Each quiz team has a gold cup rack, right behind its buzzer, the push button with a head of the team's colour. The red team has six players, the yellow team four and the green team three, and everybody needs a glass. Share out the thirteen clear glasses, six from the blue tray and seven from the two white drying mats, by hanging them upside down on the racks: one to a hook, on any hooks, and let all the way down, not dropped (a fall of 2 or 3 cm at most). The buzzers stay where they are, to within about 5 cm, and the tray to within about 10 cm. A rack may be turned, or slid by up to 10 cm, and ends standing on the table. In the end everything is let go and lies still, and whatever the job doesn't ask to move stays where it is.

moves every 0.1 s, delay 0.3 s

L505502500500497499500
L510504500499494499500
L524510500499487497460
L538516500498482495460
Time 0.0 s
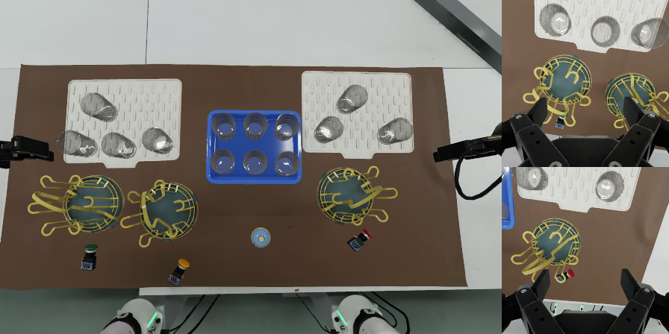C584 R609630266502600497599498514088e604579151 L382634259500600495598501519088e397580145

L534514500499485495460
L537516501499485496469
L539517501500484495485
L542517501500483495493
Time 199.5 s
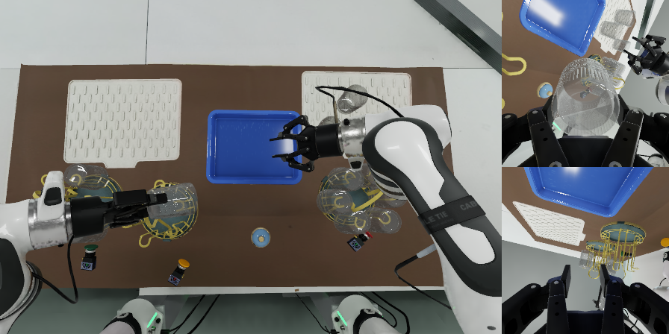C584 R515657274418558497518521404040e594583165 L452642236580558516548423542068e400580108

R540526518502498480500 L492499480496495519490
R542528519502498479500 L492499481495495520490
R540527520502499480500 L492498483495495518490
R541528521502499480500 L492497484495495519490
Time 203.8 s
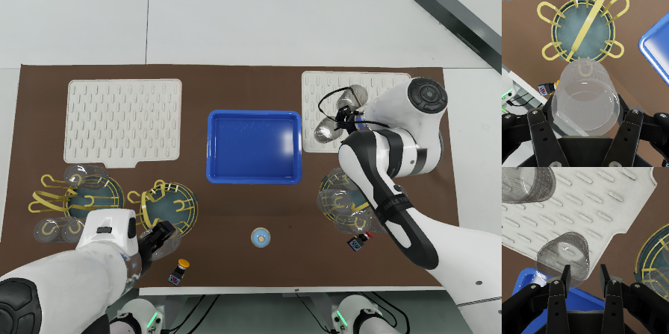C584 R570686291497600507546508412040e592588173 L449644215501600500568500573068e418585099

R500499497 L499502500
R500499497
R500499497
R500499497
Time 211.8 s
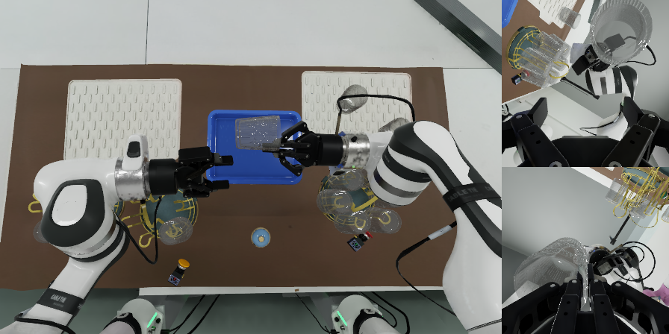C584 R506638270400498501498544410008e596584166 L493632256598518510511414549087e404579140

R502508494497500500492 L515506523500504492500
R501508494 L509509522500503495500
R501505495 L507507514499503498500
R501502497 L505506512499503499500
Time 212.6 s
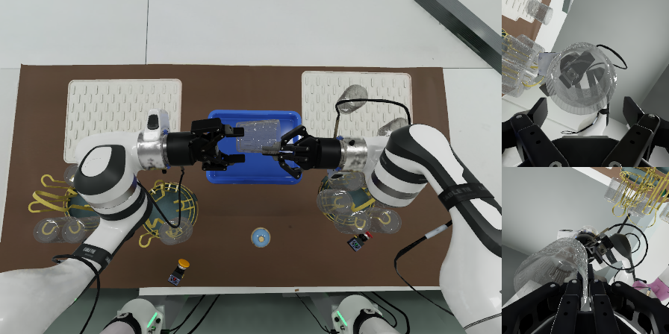C584 R506641269400497501498542409008e596584167 L499632271600500508497412546087e405585160

R500498500 L505507503500504500500
R500498500 L505507503500504500500
R500498500 L504508502500504500500
R500498500 L504508502499504501500
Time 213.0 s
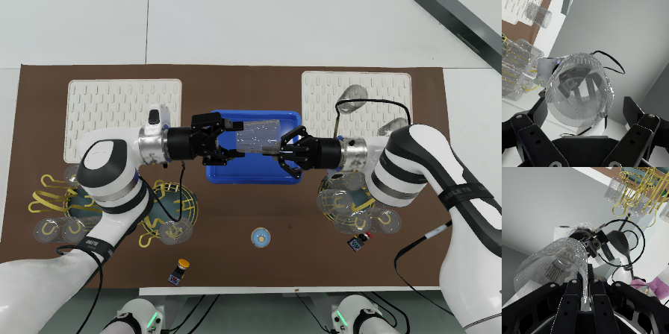C584 R506641268400497501498542409008e596584167 L499633275600500509496412547087e405586163

L504507501499504501500
L505506499499504501500
L505505496499504501500
L505504494499504501500
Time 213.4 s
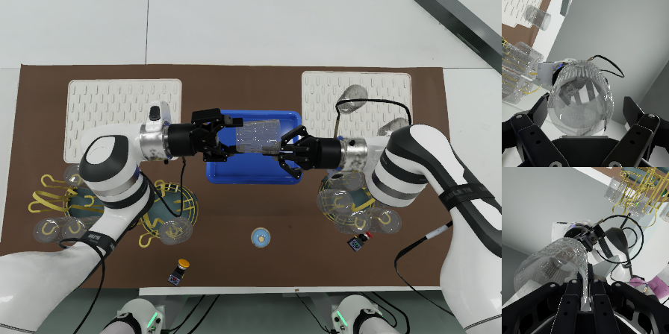C584 R506640268400497501498542409008e596584166 L499635277600499509495412546087e406587165

L505504493499504501500
L505504493499504501500
L504504494499504502500
L504504496500503502500
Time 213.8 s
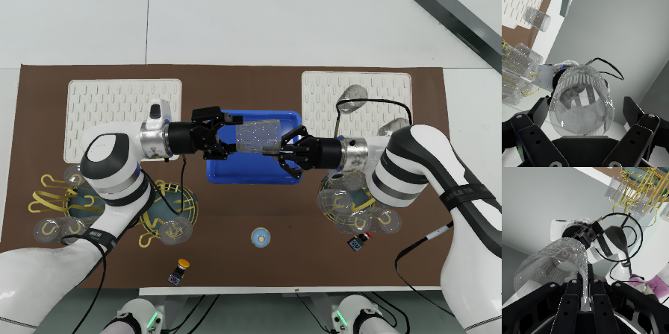C584 R506640268400497501498542409008e596584166 L499635278600499509495412546087e406588166

L502503498
hold
hold
hold
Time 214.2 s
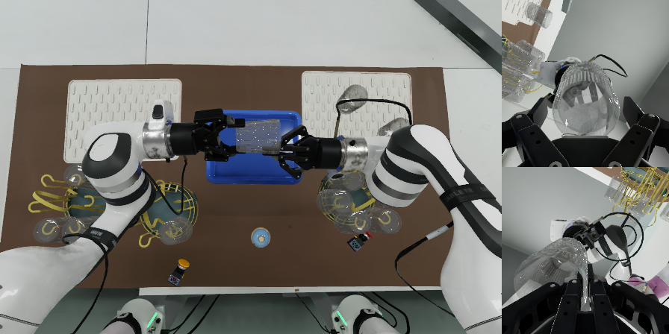C584 R506640268400497501498542409008e596584166 L500636277600499506497411546087e406588167

hold
hold
hold
hold
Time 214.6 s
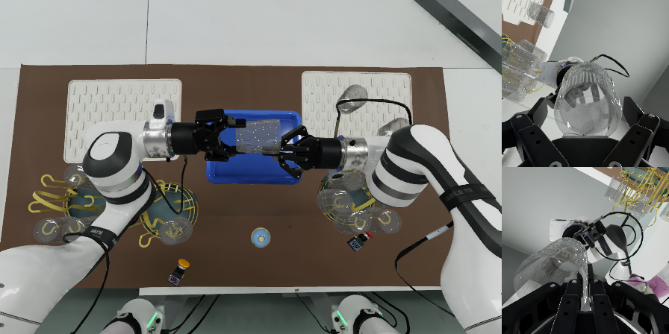C584 R506640268400497501498542409008e596584166 L500636277600500505498411546087e406588167

L500500499499500500460
L500500499500500500460
L500500499500500500460
L500500499500500500460
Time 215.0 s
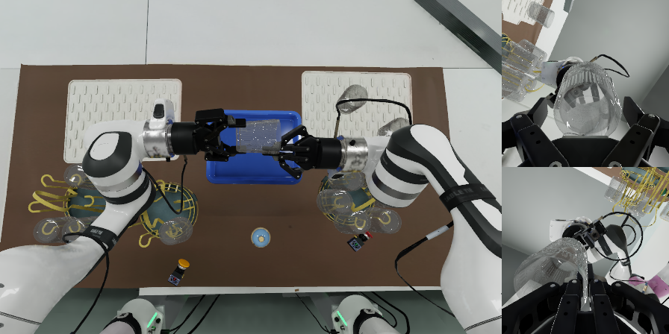C584 R506640268400497501498542409008e596584166 L500636277600500505498412547087e406588167

L501500498500500500460
L501500498500500500460
R500500500500500500532 L501500498500500500460
R501500500500500500532 L500500498
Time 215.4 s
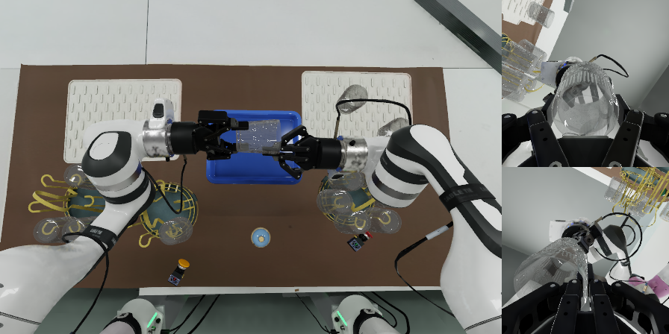C584 R506640268400497501498542409008e596584166 L500636277600500505498412547069e406588167

R504500500500500500532 L498500498
R507500500500500500522 L496499499
R514501501500500500510 L492498499
R520502500 L487497499
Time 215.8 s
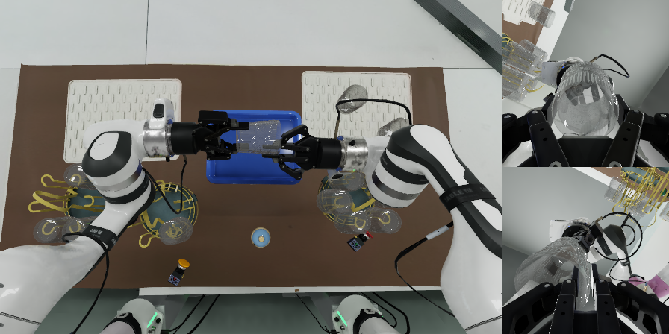C584 R506640268400497501498542409018e596584166 L500636277600500505498412547069e406589167

R526504500499500497500 L480498498499499502490
R530506498499500494500 L473497496499499505490
R533510498497500487500 L463497491498497511490
R534512499496501481500 L456495485497496517490
